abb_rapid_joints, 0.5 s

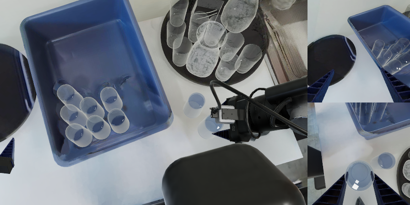R joints 87 -111 -84 -146 -106 34 -120, 242 -151 174, 15 58 -80, 97 -24 1, 52. L joints 47 66 59 -123 108 50 117, 339 422 268, 77 -29 -58, -36 -93 -2, 103. Camera 130 58 1013, 25 -7 -97, -26 -97 0
T_ROB_R: MoveAbsJ [87.3,-111.0,-83.8,-145.9,-106.3,34.4,-119.8], vmax, fine, tool0;
T_ROB_R: g_MoveTo 51.6;
T_ROB_L: MoveAbsJ [46.7,65.9,59.4,-123.0,108.1,49.9,117.4], vmax, fine, tool0;
T_ROB_L: g_MoveTo 103.4;

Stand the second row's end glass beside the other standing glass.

T_ROB_R: MoveAbsJ [93.4,-116.4,-77.8,-144.2,-93.5,26.6,-115.7], vmax, fine, tool0;
T_ROB_R: g_MoveTo 40.9;
